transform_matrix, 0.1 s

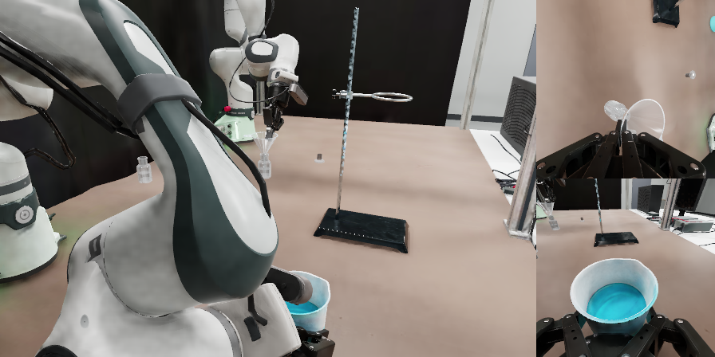R 598 -524 48, 18 84 -50, 98 -21 0, 84. L 283 163 134, -1 -51 -86, -9 -86 51, 3. Camera 712 -914 430, -35 87 -36, 93 37 0
right matrix: 0.105 0.978 0.182 0.598 0.492 -0.210 0.845 -0.524 0.864 0.001 -0.503 0.048; gripper: 0.084
left matrix: 0.996 -0.092 -0.014 0.283 -0.086 -0.855 -0.511 0.163 0.035 0.510 -0.859 0.134; gripper: 0.003

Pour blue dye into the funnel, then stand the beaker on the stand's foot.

right matrix: 0.092 0.982 0.164 0.599 0.501 -0.188 0.845 -0.524 0.861 0.004 -0.509 0.070; gripper: 0.044
left matrix: 0.996 -0.093 -0.013 0.283 -0.086 -0.855 -0.511 0.163 0.036 0.510 -0.859 0.134; gripper: 0.000
